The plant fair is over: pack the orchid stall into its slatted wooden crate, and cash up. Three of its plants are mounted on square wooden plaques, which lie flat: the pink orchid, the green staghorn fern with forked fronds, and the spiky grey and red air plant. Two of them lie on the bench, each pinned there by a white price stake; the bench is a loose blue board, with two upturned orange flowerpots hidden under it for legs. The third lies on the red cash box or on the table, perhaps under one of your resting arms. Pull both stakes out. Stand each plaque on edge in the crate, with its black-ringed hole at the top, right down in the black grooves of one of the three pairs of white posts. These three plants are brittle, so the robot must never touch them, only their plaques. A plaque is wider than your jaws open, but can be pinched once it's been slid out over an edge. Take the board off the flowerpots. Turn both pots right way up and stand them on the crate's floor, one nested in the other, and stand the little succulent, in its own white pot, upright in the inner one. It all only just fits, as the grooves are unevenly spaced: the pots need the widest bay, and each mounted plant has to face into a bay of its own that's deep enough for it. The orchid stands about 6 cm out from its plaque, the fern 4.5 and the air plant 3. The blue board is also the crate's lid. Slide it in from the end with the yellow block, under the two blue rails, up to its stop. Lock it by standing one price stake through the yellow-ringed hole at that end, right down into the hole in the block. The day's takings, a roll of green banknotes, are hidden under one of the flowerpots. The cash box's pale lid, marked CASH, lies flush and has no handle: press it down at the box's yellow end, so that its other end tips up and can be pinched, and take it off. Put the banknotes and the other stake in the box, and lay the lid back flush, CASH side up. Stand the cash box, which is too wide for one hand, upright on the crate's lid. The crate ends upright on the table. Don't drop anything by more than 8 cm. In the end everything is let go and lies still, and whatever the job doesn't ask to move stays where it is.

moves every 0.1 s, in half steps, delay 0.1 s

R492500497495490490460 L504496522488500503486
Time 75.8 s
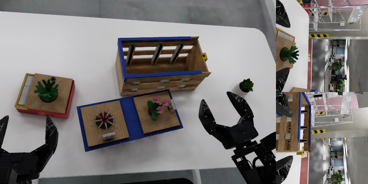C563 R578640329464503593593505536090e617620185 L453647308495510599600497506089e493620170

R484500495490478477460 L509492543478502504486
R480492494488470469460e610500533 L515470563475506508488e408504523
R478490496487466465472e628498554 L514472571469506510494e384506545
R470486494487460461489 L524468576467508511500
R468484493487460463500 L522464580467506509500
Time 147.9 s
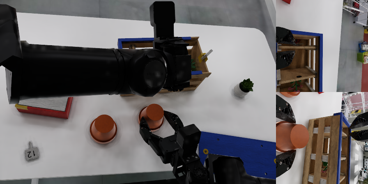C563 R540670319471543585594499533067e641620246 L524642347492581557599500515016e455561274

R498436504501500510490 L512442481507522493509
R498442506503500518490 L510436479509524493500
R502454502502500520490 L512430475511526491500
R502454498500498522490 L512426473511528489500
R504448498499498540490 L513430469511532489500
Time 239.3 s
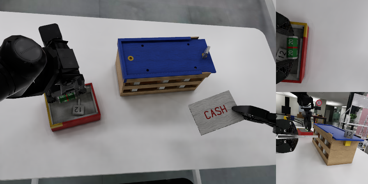C563 R596647317410526535532594510006e681575236 L472673327495599514592499540053e436573253

L500516496
L500512498
L500512498
L500514498
L500516498
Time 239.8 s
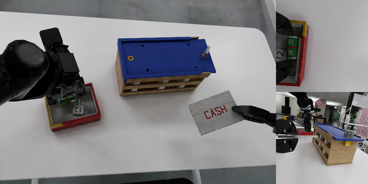C563 R596647317410526535532594510006e681575236 L472676327495599514592499540053e437574254

L500510498
L502504498
hold
hold
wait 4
R474502498 L500500500500500500514
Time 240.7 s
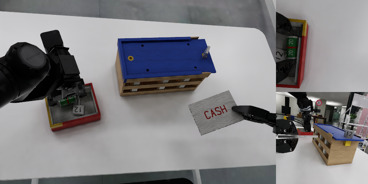C563 R596647317410526535532594510006e681575236 L472678326495599514592499540053e437574254

R448502494 L500500500500500500507
R423498488502498502495 L500472500
R417498487 L500446500
R411498489 L498418504502510498500
R407498489502500504495 L494406504504520498500
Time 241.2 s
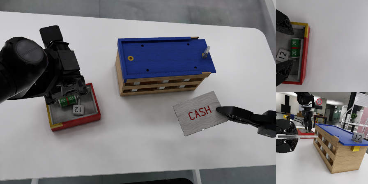C563 R580649315411527535533594511006e679583235 L472669325495599514593500536060e435571253

R405496488 L485434509510536495500
R405498484502498502495 L483470509513550493500
R405496488 L472488502512552497492
R405496488502498504495 L474484504512552497492e488496479
R405496488e452568498 L474484504512552497493e488498479
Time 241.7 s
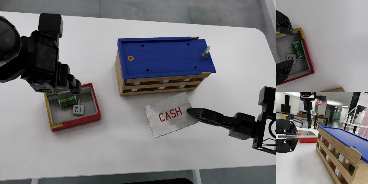C563 R559649313410526536532594512006e672596235 L469661326506597522600494497057e432566248

R405496488502498502495e448568498 L477484506512552495500
R404494490 L480486502512552495500
R404494492502498502495 L480484502512552495500
R404496496 L480486498510554495500
R407498503502498504495 L478488496510554497500
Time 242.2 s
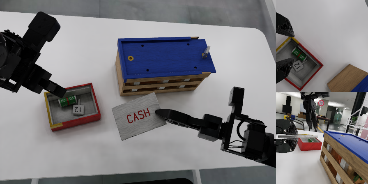C563 R535649311410525535532594514006e659611237 L464657328524594526585493448052e428564242

R409500513 L476492494510554497500
R412502523502500500495 L477494492510554497500
R415500531 L472500494510552497500
R419500534 L472504496510552497500
R425502536502498502495 L468520495510550497500
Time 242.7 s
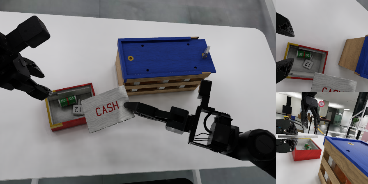C563 R513650316409524535531594515006e641620243 L460654328540590520547499411052e426564237

R431502537e427516530 L468534495510550497500e511536519
R441504535e434512527 L470546494508548497500e519546534
R445502532 L476548498508546497500
R454506520502500500495 L478548498506540498500
R457508507 L482548499506532498500
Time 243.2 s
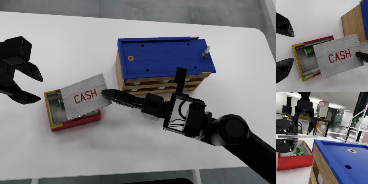C563 R498652325409523535530594517006e626623251 L455663327550586507501507400052e430572243

R466512499502500502495 L494550498504516500500
R470510496 L506552494
R476512494e489496513 L513536493
R482506495502498500495e495494516 L511526493
R490504495 L502512496
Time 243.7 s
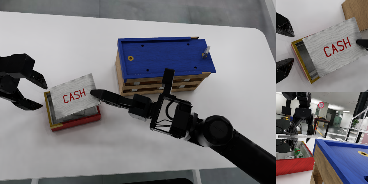C563 R491654325409521535529594518006e620624253 L456674326551586504490510401052e437580251

R498504498 L500506498
hold
hold
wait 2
R496504500
R496510500
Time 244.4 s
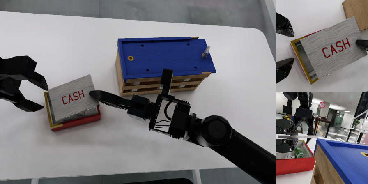C563 R491655325409522534529594519006e619623254 L456675326551586503490510401052e437580251

R496514500500500502495
R496514500
R496516500
R494514500500498502495e497494512
R498508496e505494512
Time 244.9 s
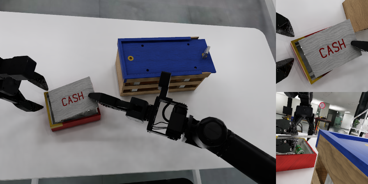C563 R490659325408520534528594519006e618623254 L456675326550586503490510401052e437580251

R503506492
R503506492498502498495
R498506496494502500495
R496510496492502499495
R496510498492502497495
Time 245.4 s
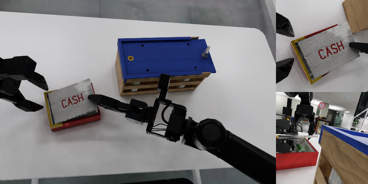C563 R490660324409521534528594517006e618623255 L456675326550586503490510401052e437580251

R494510498494502498495e497496508
R492512499494502498495e497496510
R494514500494502498495
R496508502
R496502498
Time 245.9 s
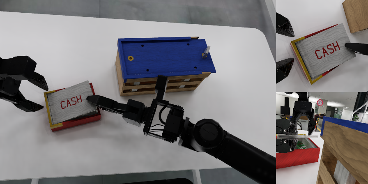C563 R489663324410525535530595511006e617623256 L456675326550586503490510401052e437580251

hold
hold
R498500498500500500514
R498500498500500500510
R511496493500500500507
R521494490
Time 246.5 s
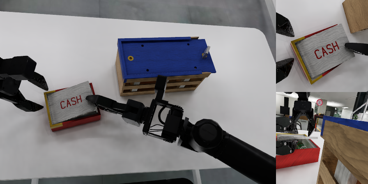C563 R488662323410524535530595511014e620622256 L456675326550586503490510401052e437580251

R549488486502498496500
R568478479504496494500e577488490
R547474486515490487538
R517478491524482482538
R500472496528478478530
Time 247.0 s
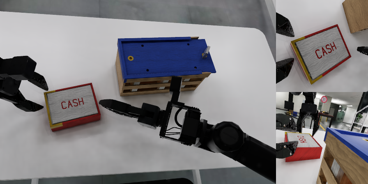C563 R498658319409529530536590522039e630619257 L456675326550586503490510401052e437580251

R506478502530480474513
R504486500534476475505
R504496498538472471500
R506508498539472469500
R504512498539472469500
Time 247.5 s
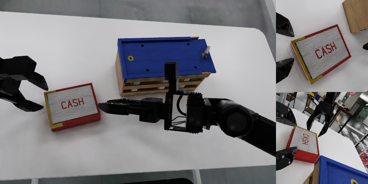C563 R499656318413544521548567557052e631611268 L456675326550586503490510401052e437580251

R504520498539472469500
R502520500539472469500
R500518496536472471500
R500516496536472471500
R500518496536472471500
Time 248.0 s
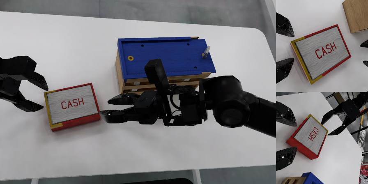C563 R500662317422559518544533583052e628604277 L456675326550586503490510401052e437580251

R498516498534474473500e472480524
R496520498528478478500e473488516
R492520497523482484500
R488532501513490489500
R483542507504496494500
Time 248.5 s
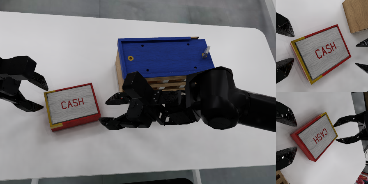C563 R499667316431569521530502595052e622600282 L456675326550586503490510401052e437580251

R487536507
R492528503
R496514502
R500506500
hold
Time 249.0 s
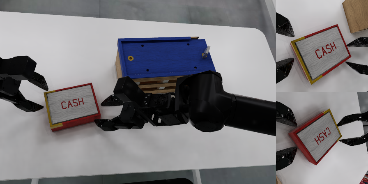C563 R496673317432570521529500596052e617601282 L456675326550586503490510401052e437580251

hold
R494504502 L506500496500502500500
R488504505 L512500495
R484502505 L513498493
R484502505 L513498493
R483502507 L513498493
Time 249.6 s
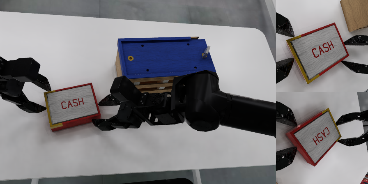C563 R493674318432570521529500596052e614601282 L458675325550586503489510401052e436579249

R481500507 L517498493
R486496505 L517496493
R488492501 L518494495
R490480499 L518484495498504496500
R490468501 L518474497500504496500
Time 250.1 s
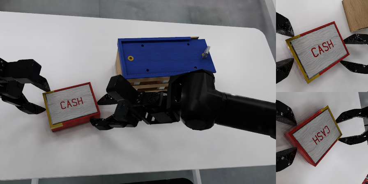C563 R493676319433571520529500596055e612601283 L458675323549587503490509401052e434577247

R490452503 L518460501
R488440505 L516450505
R486452505 L514464505
R488470505 L513480507
R488482503 L516490503
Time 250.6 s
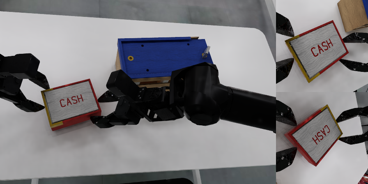C563 R493669318433572520529500596055e613599284 L458668323549587503490509401052e431574245

R488482503 L516492503
R488482503 L516490505
R488482503 L516490505
R488482503 L516490505
R490484503 L516492503
R490484503 L516492503
R490484503 L514492503
R488484503 L514492503
R488484503 L514492503
R488484501 L514492503
R488456501 L514464503
R488426503 L514434503
R487408507 L515418509
R490408505 L515416507
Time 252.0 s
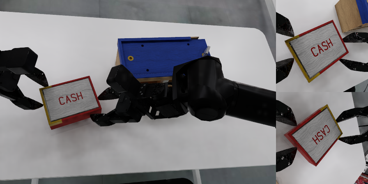C563 R493660318434572520530500596055e614596286 L458659323549587502490508401052e429571242

R494412506 L521418508502504496500
R499412508504500504500 L525420512502504496500
R513420511504504502500 L541426517502506496500
R523424514 L551432520502506496500
R535436519502504504500 L562442525502506496500
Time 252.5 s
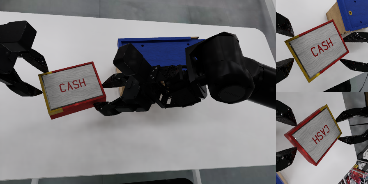C563 R496644320434572522531499595055e617591289 L462644325549587501488508401052e428566241

R542446521502504504500 L570448530502508496500
R549458520500504504500 L576458530500510494500e515508533
R553464520500506504500 L580466530500508494500e519510536
R553468520502506502500 L580474530502508496500
R551470520502504502500 L580476528502510498500
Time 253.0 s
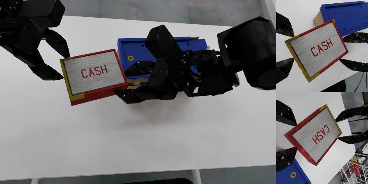C563 R510635325435572525536499593055e628587288 L476635332550587499484508402052e431565247

R550472524502504504500e543498487 L578476532502510498500
R550474524500504504500e541498485 L578476534502508496500
R548476526500506504500 L578480534500508496500
R548478528502506504500 L577482536500508498500
R548482530502504504500 L575484540500508498500
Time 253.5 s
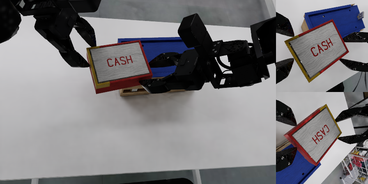C563 R526632332437572529541499591055e639585285 L492632340549587497479508403053e439565258

R545482534500504504500 L573486542502510496500e552514550
R545484536500504504500 L573488544502508496500e556516551
R545486540502506504500 L573492544500506496500
R541490537502506504500 L569494546500508498500
R537490539 L567494545502508498500
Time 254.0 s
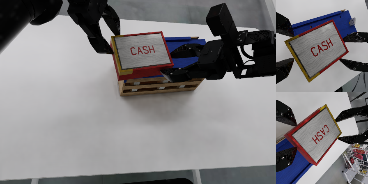C563 R542631342438572533546499589055e649581281 L508631352549587493473508404053e453567272

R533490537502504504500 L561494541502506496500
R528490530 L555494535500506496500
R513490519 L538492521
R509490517500502502500 L537494519500504498500
R509490517 L534494521
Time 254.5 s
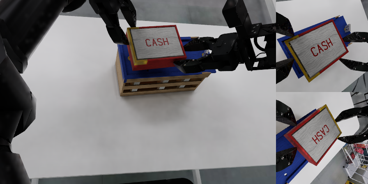C563 R550632349439572534549499587055e653579279 L517631360549587492470508405053e468568280

R511492517e502506496 L537496519500504496500
R501498510e500510494 L529500512
R494504504502500504500 L522508506
R492506501 L518510501
R492506499 L518508501
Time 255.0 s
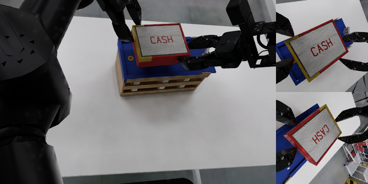C563 R553633352440572535549499587055e654580278 L520633363549587492469509405053e478568283

R494504502 L520508504502504498500
R494506502 L520510504
R492502499 L518506501
R490496497 L516500497
R488492499 L514496499
